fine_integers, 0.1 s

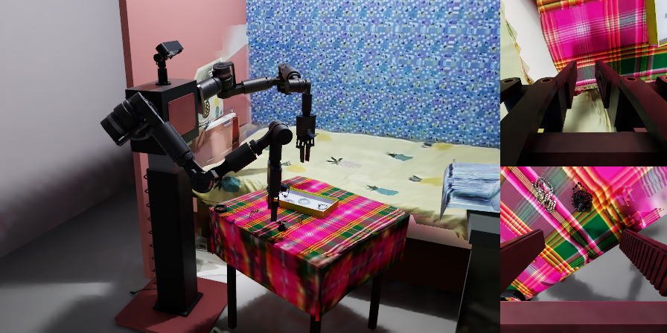R 478 -170 68, -5 5 -100, 41 -91 -6, 86. L 482 358 132, 1 0 -100, -57 -82 0, 24. Camera 930 -1681 847, -32 88 -34, 94 34 0
47778,-16969,6826,-30170,-6479,565,8560,48217,35847,13154,29956,-9451,146,2398

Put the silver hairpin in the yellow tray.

47066,-11265,6320,-30126,-8537,80,8560,48218,35855,13165,29955,-9464,138,2484
